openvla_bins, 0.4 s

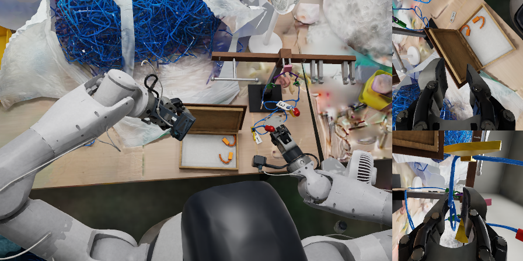R 231 -32 1023, -52 -83 22, -6 -22 -97, 17. L -29 -30 935, 68 24 69, -52 82 23, 28. Camera 1144, 0 -34 -94

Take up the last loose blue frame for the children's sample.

163 125 135 111 134 143 0 95 132 143 117 109 120 60
